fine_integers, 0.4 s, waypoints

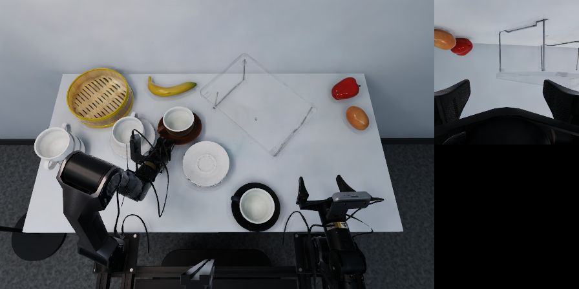R 180 -291 144, 95 2 -31, -4 100 -4, 100. L 339 157 39, 82 -34 -46, -43 16 -89, 4. Camera -6 -1 881, 37 0 -93, 0 -100 0
17958,-29142,14393,-603,18871,-105,9954,33906,15737,3887,-12891,18882,-11565,377

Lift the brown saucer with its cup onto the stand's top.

17962,-29162,14415,-613,18870,-116,9980,35013,15188,6266,-12136,18146,-12348,0
